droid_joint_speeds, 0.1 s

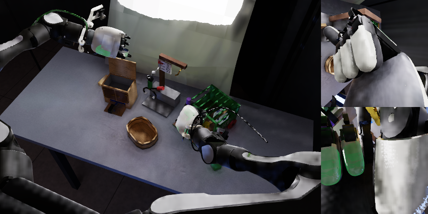R joints -40 -58 48 -160 -25 40, 435 -119 79, 37 -11 -92, -53 -84 -11, 17, tips 31 94 75, 35 54 80, 26 77 6, 42 73 -5, 58 70 -17. L joints 2 -49 86 106 -62 22, 532 249 237, 42 2 -91, 6 -100 1, 39, tips 18 -101 73, 21 -41 88, 10 -74 11, 26 -74 1, 43 -74 -10. Camera -126 -221 880, 57 27 -77, 41 -91 0

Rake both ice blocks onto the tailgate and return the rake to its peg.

[-0.12, -0.04, -0.31, 0.48, -0.25, -0.60, 1.00, 0.000, 0.000, 0.000, 0.000, 0.000, 0.000, 0.000, 0.000, 0.000, 0.000, 0.000, 0.000, 0.000, 0.000, 0.000, 0.00, 0.00, 0.00, 0.00, 0.00, 0.00, 0.53, 0.000, 0.000, 0.000, 0.000, 0.000, 0.000, 0.000, 0.000, 0.000, 0.000, 0.000, 0.000, 0.000, 0.000, 0.000]
